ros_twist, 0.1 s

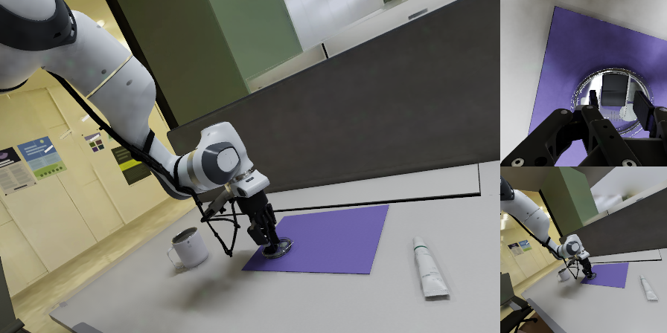R 608 59 22, 0 -1 -100, 95 30 -1, 42. Camera 111 -434 382, 72 66 -20, 55 -73 -40

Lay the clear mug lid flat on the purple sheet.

twist: {linear: {x: 0.001, y: -0.001, z: 0.022}, angular: {x: 0.00, y: 0.00, z: 0.00}}
gripper: {position: 0.042}
